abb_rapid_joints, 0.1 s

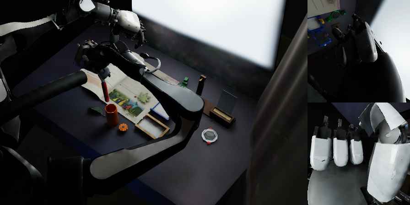R joints 5 -100 63 -1 -34 -94, 349 156 247, -5 -13 -99, -7 -99 13, 1, tips 22 80 70, 23 56 76, 9 71 10, 26 66 -2, 39 65 -17. L joints 0 -62 94 137 -38 -62, 542 192 213, -36 -45 -82, 85 -53 -9, 52, tips 36 -102 78, 34 -21 83, 25 -66 19, 40 -65 2, 52 -63 -12. Camera -208 -462 1119, 51 36 -79, 58 -82 0
T_ROB_R: MoveAbsJ [4.7,-100.3,62.5,-0.9,-33.9,-93.6], vmax, fine, tool0;
T_ROB_R: g_MoveTo 0.7;
T_ROB_R: Set_thumb [22.4,80.1,69.7];
T_ROB_R: Set_index [23.4,55.7,75.7];
T_ROB_R: Set_middle [9.2,71.0,9.9];
T_ROB_R: Set_ring [25.7,65.6,-2.2];
T_ROB_R: Set_little [39.0,65.4,-17.3];
T_ROB_L: MoveAbsJ [0.2,-61.7,93.7,137.1,-37.6,-62.4], vmax, fine, tool0;
T_ROB_L: g_MoveTo 52.3;
T_ROB_L: Set_thumb [36.2,-102.3,78.5];
T_ROB_L: Set_index [33.6,-21.2,83.0];
T_ROB_L: Set_middle [25.4,-66.2,18.8];
T_ROB_L: Set_ring [39.5,-65.0,2.1];
T_ROB_L: Set_little [52.3,-62.8,-11.8];

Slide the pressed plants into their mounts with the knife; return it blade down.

T_ROB_R: MoveAbsJ [2.9,-91.9,59.1,-1.2,-25.2,-91.3], vmax, fine, tool0;
T_ROB_R: g_MoveTo 0.0;
T_ROB_R: Set_thumb [22.4,80.1,69.8];
T_ROB_L: MoveAbsJ [1.7,-65.0,100.4,131.9,-41.0,-66.8], vmax, fine, tool0;
T_ROB_L: g_MoveTo 49.8;
T_ROB_L: Set_thumb [36.2,-102.8,78.6];
T_ROB_L: Set_index [33.5,-20.7,83.0];
